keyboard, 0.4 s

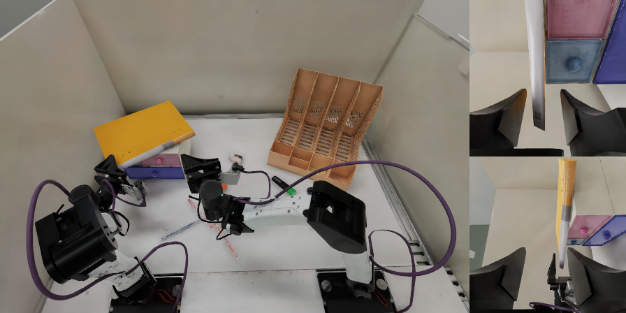R -144 571 429, -33 2 95, 3 100 -1, 56. L -403 628 472, 19 3 98, 0 100 -3, 49. Camera 795, 0 78 62, 100 0 0

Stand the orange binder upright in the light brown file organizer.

R> x1 L> f1 s1 x1
